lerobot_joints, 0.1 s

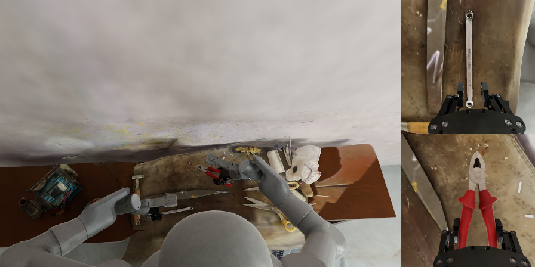R joints 30 32 -56 -81 12 41 36, 431 -78 75, 21 45 -87, 90 -43 -1, 52. L joints -49 65 94 -109 -26 32 -29, 277 182 90, 5 -36 -93, -99 -15 0, 26. Camera 61 15 1352, 42 -2 -91, -4 -100 0
{"right_j1.pos": 30.1, "right_j2.pos": 32.2, "right_j3.pos": -55.8, "right_j4.pos": -80.5, "right_j5.pos": 12.5, "right_j6.pos": 40.7, "right_j7.pos": 35.7, "right_grip.pos": 75, "left_j1.pos": -49.2, "left_j2.pos": 64.7, "left_j3.pos": 93.9, "left_j4.pos": -109.3, "left_j5.pos": -25.5, "left_j6.pos": 32.0, "left_j7.pos": -29.2, "left_grip.pos": 38}

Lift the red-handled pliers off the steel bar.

{"right_j1.pos": 34.9, "right_j2.pos": 31.1, "right_j3.pos": -59.6, "right_j4.pos": -73.6, "right_j5.pos": 10.1, "right_j6.pos": 34.6, "right_j7.pos": 41.3, "right_grip.pos": 17, "left_j1.pos": -49.2, "left_j2.pos": 64.7, "left_j3.pos": 93.9, "left_j4.pos": -109.3, "left_j5.pos": -25.5, "left_j6.pos": 32.0, "left_j7.pos": -29.2, "left_grip.pos": 39}
